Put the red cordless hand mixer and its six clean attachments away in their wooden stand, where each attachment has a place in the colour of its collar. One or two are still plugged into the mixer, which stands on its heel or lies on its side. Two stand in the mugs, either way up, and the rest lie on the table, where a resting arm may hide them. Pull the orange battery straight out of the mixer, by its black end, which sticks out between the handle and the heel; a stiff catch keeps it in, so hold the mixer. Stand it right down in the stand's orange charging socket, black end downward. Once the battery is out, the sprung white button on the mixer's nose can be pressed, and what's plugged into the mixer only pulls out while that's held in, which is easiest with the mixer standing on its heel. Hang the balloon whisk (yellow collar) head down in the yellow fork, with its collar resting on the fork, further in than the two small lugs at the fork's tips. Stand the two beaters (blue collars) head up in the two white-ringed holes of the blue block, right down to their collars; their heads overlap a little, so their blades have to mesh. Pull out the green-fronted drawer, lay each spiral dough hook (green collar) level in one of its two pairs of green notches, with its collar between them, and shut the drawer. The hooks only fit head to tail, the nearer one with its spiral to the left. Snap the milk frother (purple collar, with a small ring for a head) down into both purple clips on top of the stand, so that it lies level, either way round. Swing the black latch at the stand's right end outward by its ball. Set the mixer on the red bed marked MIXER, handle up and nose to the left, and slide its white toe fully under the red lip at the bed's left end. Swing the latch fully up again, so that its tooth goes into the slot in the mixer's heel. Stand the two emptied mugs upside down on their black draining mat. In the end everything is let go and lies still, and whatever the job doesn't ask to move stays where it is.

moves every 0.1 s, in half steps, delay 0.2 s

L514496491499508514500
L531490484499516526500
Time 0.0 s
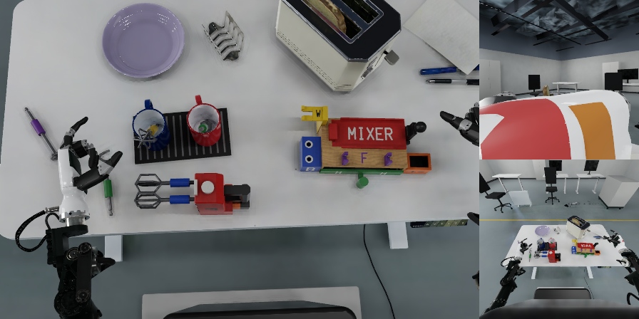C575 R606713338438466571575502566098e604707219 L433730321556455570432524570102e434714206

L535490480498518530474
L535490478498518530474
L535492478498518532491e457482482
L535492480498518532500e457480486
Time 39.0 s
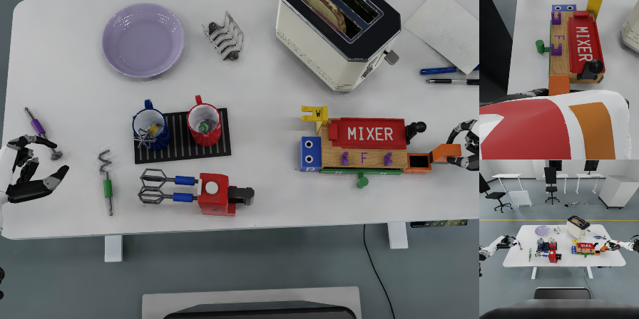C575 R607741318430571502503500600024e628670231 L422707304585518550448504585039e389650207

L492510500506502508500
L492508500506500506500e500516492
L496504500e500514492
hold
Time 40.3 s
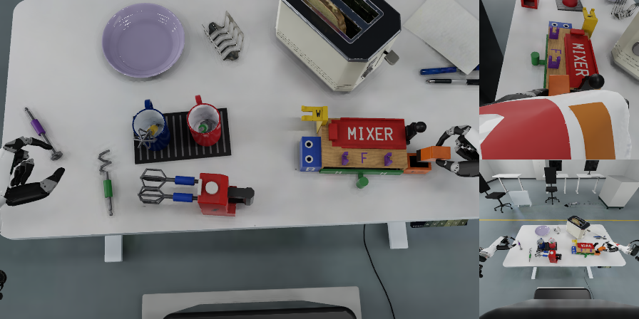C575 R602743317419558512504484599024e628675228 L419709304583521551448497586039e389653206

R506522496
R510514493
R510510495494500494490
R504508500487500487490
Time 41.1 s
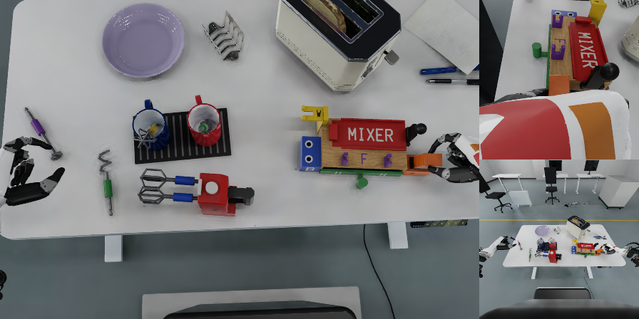C575 R601751316424565508504493600024e626677229 L419709304583521551448497586039e389653206

R495500510491498488490
R498504508
R498510504
R498510504
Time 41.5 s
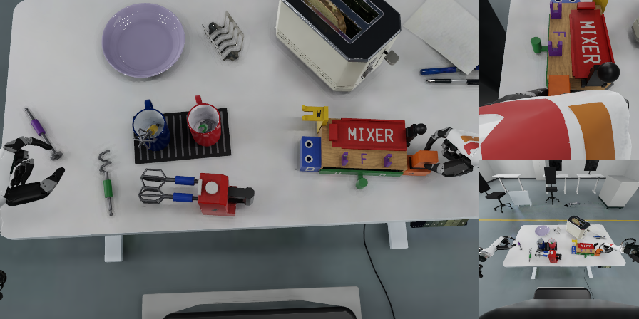C575 R599752317430571502503501600024e626676232 L419709304583521551448497586039e389653206

R498504504
hold
R500498504
R500498504
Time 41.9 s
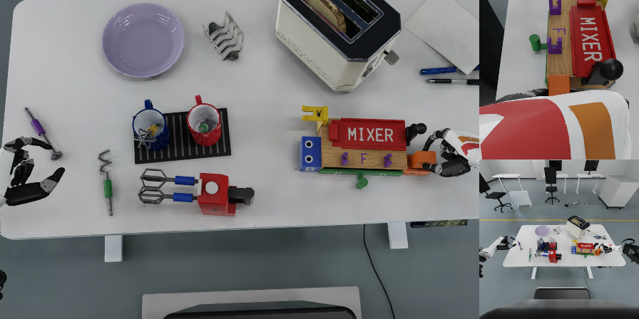C575 R599753318430572502504501600024e625677233 L419709304583521551448497586039e389653206

hold
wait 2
R500506502
R500512500
R500512498
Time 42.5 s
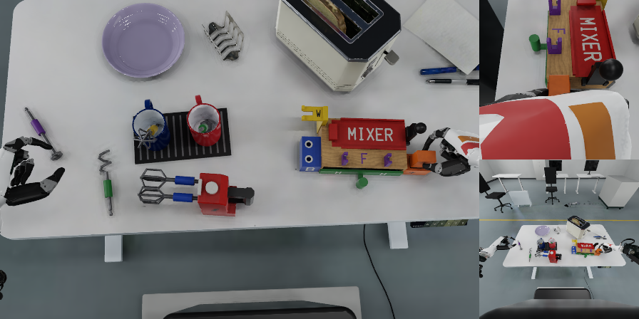C575 R599753318430572502503500600024e625677233 L419709304583521551448497586039e389653206

R500514498
R500516498
R500516498
R500510498
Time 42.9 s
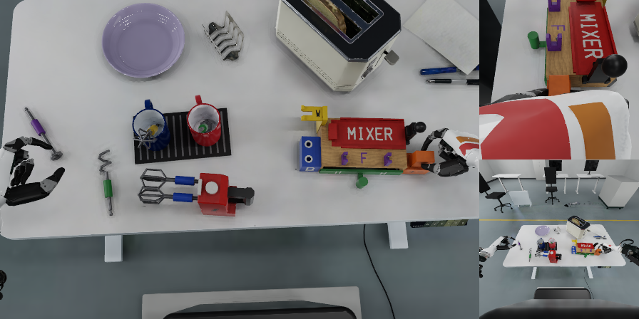C575 R599755318430572503503500600024e624678234 L419709304583521551448497586039e389653206

R500504496
hold
hold
hold
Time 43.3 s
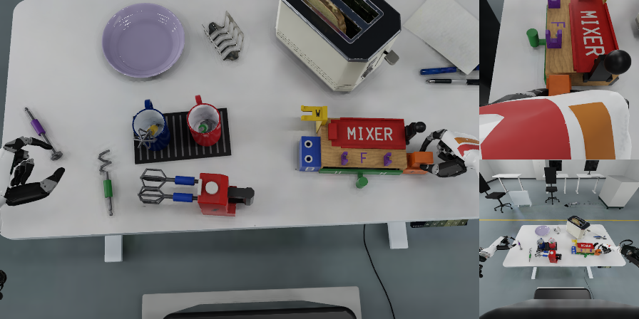C575 R599757318430572502503500600024e624679234 L419709304583521551448497586039e389653206

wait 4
R500500500498500500516
R500500500498500500516
R502500500500500500508
R502502500500500500505
hold
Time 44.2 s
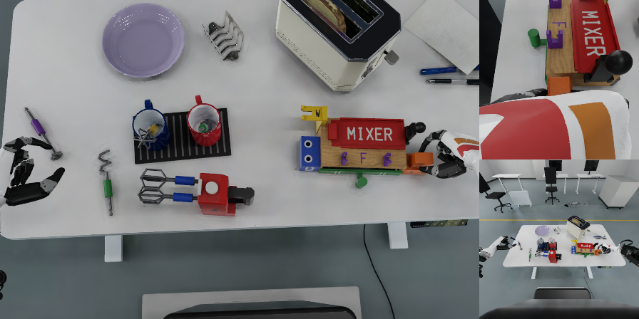C575 R599757318430571502503501600029e624679234 L419709304583521551448497586039e389653206

hold
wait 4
R510476501 L515522513505508514500
R520452501 L531544528511514529500
R518462505 L521530521507506516500
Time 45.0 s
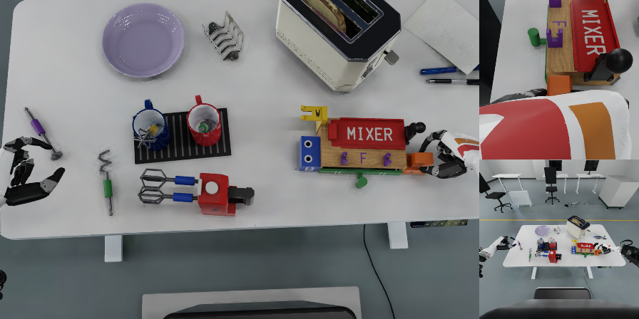C575 R599756318430571501503501600030e624679234 L420710304583523550450494586039e389654207

R510456499508506504500 L517524521507506516500
R506438492514508509500 L525538527511512527500
R512452493512506505500 L523530523507508518500e511548513
R503454490514510507500 L521530523507508518500e513550511
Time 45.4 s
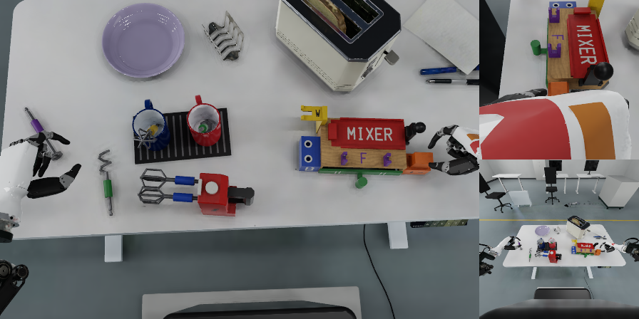C575 R601746318428569506505497600030e627674230 L425718309582534545459481589039e390663211

R497438488521514513500 L525540527511510525500
R499456486514508509500 L521532521507506516500
R499458486514510509500 L521530523509508518500
R497438490521514513500 L527540529511512527500
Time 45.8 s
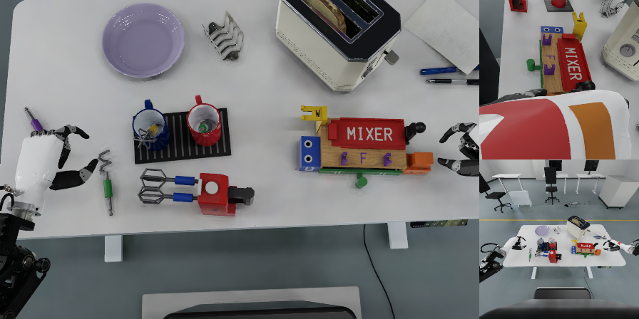C575 R601735316424562519513486598030e631668222 L430726313579545542469470590039e393673215

R501458486514508507500 L523530523507508518500e521542513
R499462488514508507500 L519526523507508518500e524544509
R496450492517512511500 L517534523509508520500
R497458488516510509500 L521532521507508518500
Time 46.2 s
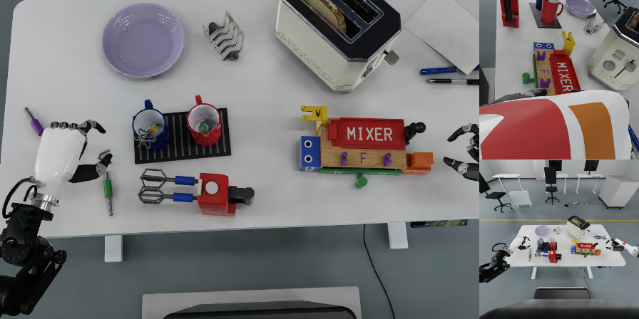C575 R601723315422552534523474594030e634662216 L435733319573556539484459590039e398681220

R499478490508504504500 L511514513505504510500
R498482492506504504500 L509510511504502508500
R498474496508506504500 L511516513503504510500e518526503
R496478496508504504500 L513516513504506508500e522530501
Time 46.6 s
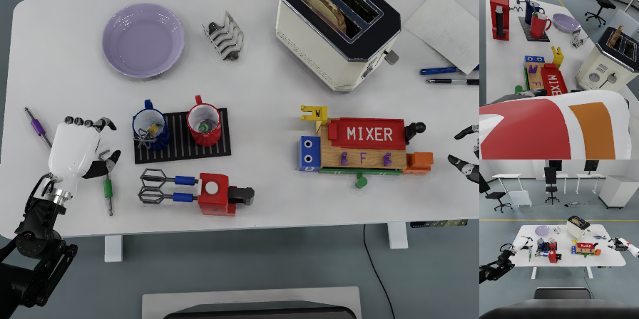C575 R600717313421545542529468590030e634658213 L438738321569561539491454588039e401686222

R498482496506504504500 L504512508504502506500
R500484496504504502500 L504510506504502506500
R498484496506502502500 L506508508502502506500
R498486498506502502500e501502490 L510508509502502506500
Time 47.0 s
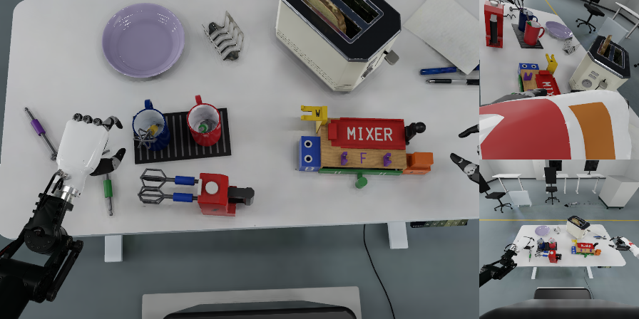C575 R599713312421540547534465587030e634656211 L440741323566564538497451587039e404690223

R500488498504502502500 L508508508504502506500e516520499
R500490496504504504500 L508508506504504504500e516522495
R500494498 L500504502
hold
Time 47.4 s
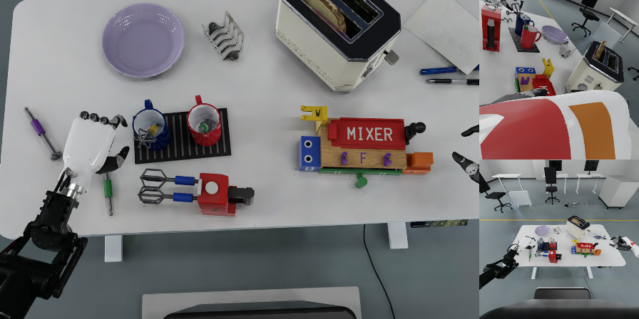C575 R599710312421537549536462585030e634656210 L442743325564567538501450586039e406692224

hold
hold
L518498503
L532498506498500500500
L534498504
